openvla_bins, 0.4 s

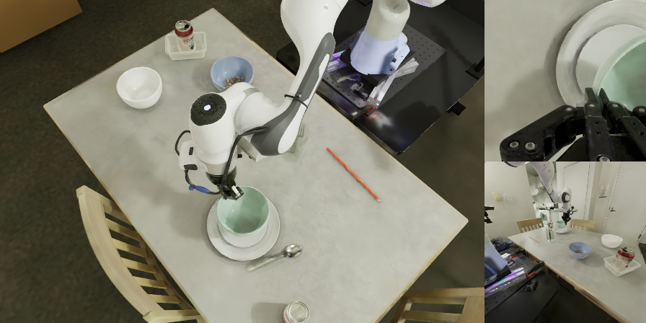R -43 85 945, 6 53 85, 66 62 -43, 6. Camera 994, 0 -47 -88

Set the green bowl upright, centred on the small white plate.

128 128 128 128 128 128 0
